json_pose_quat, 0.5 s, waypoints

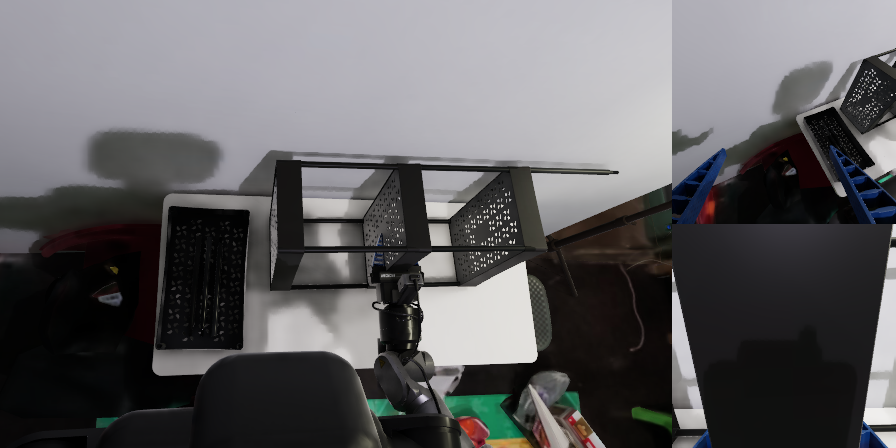R 390 -317 189, 100 2 -1, 2 -100 0, 50. L 243 420 545, 77 -30 -56, -37 -93 -2, 101. Camera 147 1 1196, 26 -18 -95, -3 -98 18
{"right": {"position": [0.390, -0.317, 0.189], "rotation": [0.008, -0.709, -0.005, -0.705], "gripper": 0.050}, "left": {"position": [0.243, 0.420, 0.545], "rotation": [0.082, 0.866, -0.172, 0.463], "gripper": 0.101}}

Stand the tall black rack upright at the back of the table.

{"right": {"position": [0.384, -0.321, 0.248], "rotation": [-0.077, -0.701, -0.086, -0.703], "gripper": 0.008}}
